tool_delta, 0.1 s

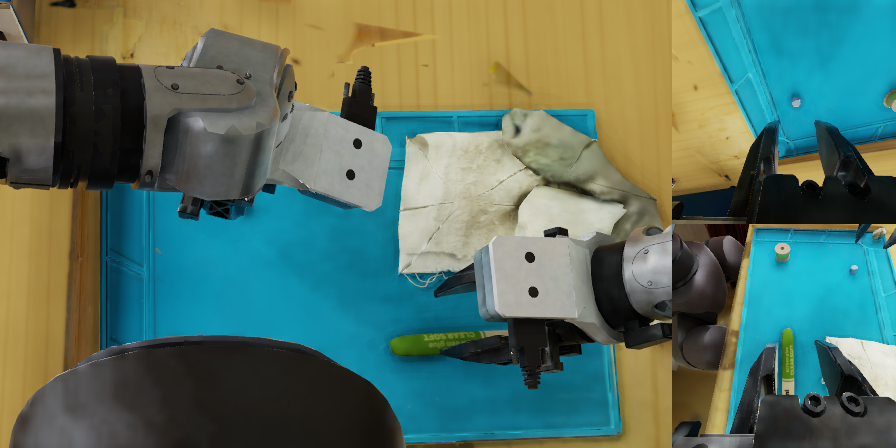R 142 802 158, -71 70 -6, -7 1 100, 34. L 0 801 245, -1 100 -1, -24 -1 -97, 30. Camera 853, 8 96 26, 100 -8 0

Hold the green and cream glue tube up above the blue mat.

R495498504501500500499 L500500500500500500499
